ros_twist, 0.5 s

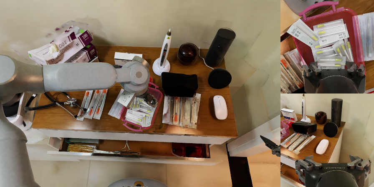R 294 -463 165, 73 31 -60, 37 -93 -3, 102. L 450 -23 32, 13 -16 -98, 54 84 -6, 81. Camera 91 -9 852, 44 1 -90, 3 -100 0

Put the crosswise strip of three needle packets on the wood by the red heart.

right_twist: {linear: {x: 0.000, y: 0.000, z: 0.000}, angular: {x: 0.00, y: 0.00, z: 0.00}}
right_gripper: {position: 0.102}
left_twist: {linear: {x: -0.004, y: 0.001, z: 0.042}, angular: {x: 0.01, y: 0.00, z: 0.00}}
left_gripper: {position: 0.076}
